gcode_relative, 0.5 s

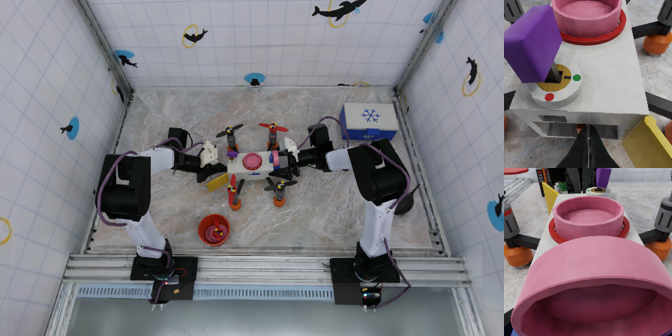R 335 -28 80, -4 96 -28, 100 4 -1, 75. L 316 132 77, 10 -86 -50, -99 -13 1, 1. Camera -172 14 950, 49 2 -87, 1 -100 -2

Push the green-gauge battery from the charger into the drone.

T1 G91 G1 X0.0 Y0.8 Z0.1 A0.0 B0.0 C0.0 S34.3
T2 G91 G1 X1.1 Y15.6 Z4.1 A0.0 B0.5 C0.6 S1.8
